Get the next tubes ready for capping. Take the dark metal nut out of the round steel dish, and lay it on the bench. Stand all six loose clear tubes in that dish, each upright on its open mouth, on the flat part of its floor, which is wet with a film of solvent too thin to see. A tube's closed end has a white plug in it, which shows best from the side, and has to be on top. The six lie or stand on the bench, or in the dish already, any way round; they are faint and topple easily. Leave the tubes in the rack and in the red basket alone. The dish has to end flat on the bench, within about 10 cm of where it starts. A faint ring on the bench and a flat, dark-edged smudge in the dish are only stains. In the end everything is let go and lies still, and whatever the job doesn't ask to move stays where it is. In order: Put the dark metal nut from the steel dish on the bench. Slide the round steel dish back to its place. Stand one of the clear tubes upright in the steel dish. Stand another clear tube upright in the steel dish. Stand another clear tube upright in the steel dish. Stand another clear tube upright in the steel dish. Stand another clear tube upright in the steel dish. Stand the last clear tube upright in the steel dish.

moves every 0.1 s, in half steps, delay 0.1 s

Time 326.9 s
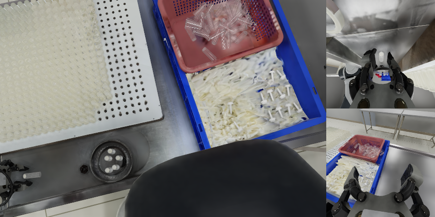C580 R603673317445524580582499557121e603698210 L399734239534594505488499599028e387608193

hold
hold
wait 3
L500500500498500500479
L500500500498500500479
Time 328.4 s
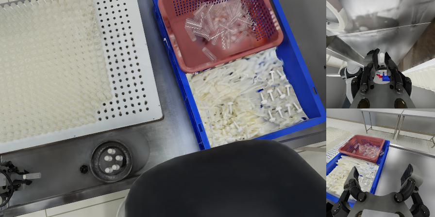C580 R603673317445524580582499557121e603698210 L399733238531595503493500600013e389605195

L524466485505564542490
L528468484511580550490
L541468493514590538490
L545470502514594528490
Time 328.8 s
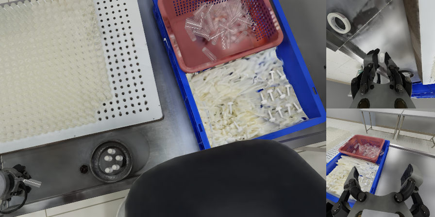C580 R603673317445524580582499557121e603698210 L402727236500600501542499591013e395592200

L542472514516598520490
L544474514514600511490
L540474515514600509490
L538476515517598508490
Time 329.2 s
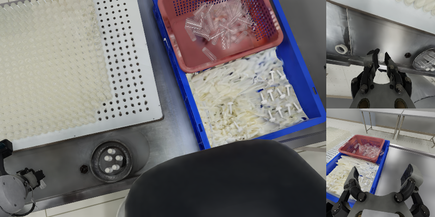C580 R603673317445524580582499557121e603698210 L410721241494598519593499538013e403583207

L538476515518598504490
L536476512516598500490
L534476514515598497490
L531476517515598495490
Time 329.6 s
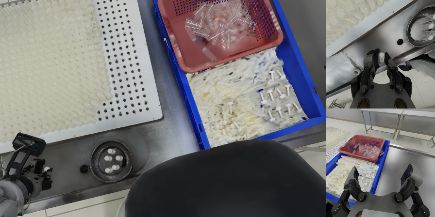C580 R603673317445524580582499557121e603698210 L420715245513594531593499464013e410577213

L535478518517594488490
L539482517519592482490
L558502515527576461490
L575518511530560441490
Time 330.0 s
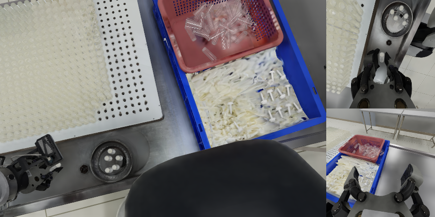C580 R603673317445524580582499557121e603698210 L431711249546585525547500412013e409581216

L579534498524542432490
L577538497519530428490
L563536494510522441490
L548530497506516454490
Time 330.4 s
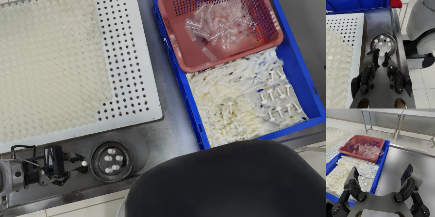C580 R603673317445524580582499557121e603698210 L448715249586548516518501402013e393606218

L525520498503508478490
L507514495
hold
hold
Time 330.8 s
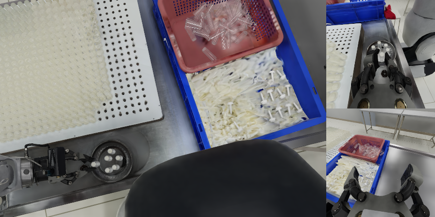C580 R603673317445524580582499557121e603698210 L452718249593535513513501401013e392619221

hold
L502504500
L506508499
L512516501
L514522501
L512520501
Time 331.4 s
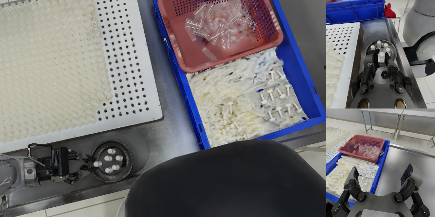C580 R603673317445524580582499557121e603698210 L454721249593535512513501401013e392621223

L508520500
L506514501
L502508500
L500504502
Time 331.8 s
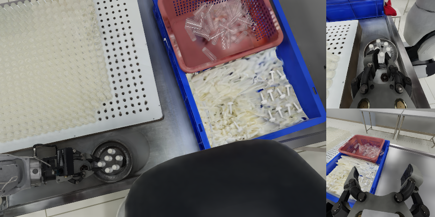C580 R603673317445524580582499557121e603698210 L456724249593535512513501401013e393624224

hold
hold
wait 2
L502498500500500498514
L502498500500500498507
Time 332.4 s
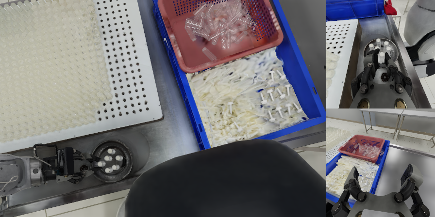C580 R603673317445524580582499557121e603698210 L455724249593535512513501401014e393624225

hold
hold
hold
hold
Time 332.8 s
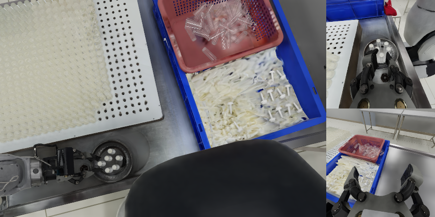C580 R603673317445524580582499557121e603698210 L456724249593535512513501401020e393624225

hold
L494496499
L490492500
L474478496500500502500
L463468493499500504500
L448448492500500510500
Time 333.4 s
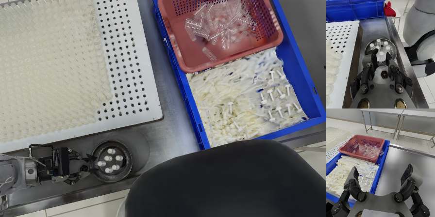C580 R603673317445524580582499557121e603698210 L452721249593535512513501401020e392621222

L439434490499500514500
L432426491500500518540
L433424489499500520540
L450442493500500516538
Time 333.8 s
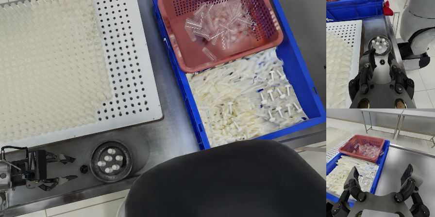C580 R603673317445524580582499557121e603698210 L440708246589545511512500401042e392606214

L468462497502500511519
L487482495499500504507
L497494497
hold
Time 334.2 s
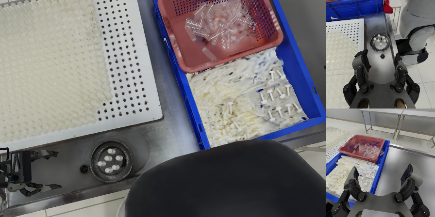C580 R603673317445524580582499557121e603698210 L434702245586550511513501401070e395597211

hold
hold
hold
hold
